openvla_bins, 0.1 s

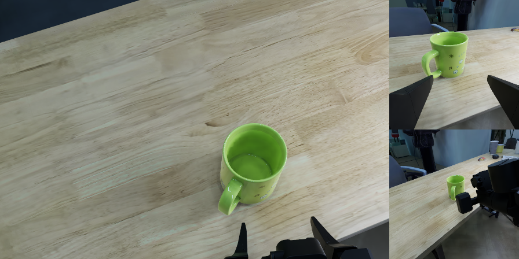R 109 129 670, -8 -66 75, 100 -8 4, 86. Camera 721, 0 -45 -89

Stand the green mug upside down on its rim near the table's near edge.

128 122 134 131 128 129 255
